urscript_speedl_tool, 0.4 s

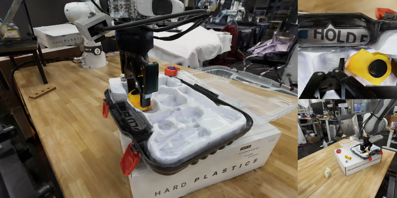R -27 176 317, 0 100 0, -47 0 88, 73. Camera 330, 0 50 87, 100 0 0

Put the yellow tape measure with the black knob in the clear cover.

speedl(in_tool([-0.051, -0.021, -0.144, 0.01, 0.00, -0.05]), a=5)
rq_move(155)
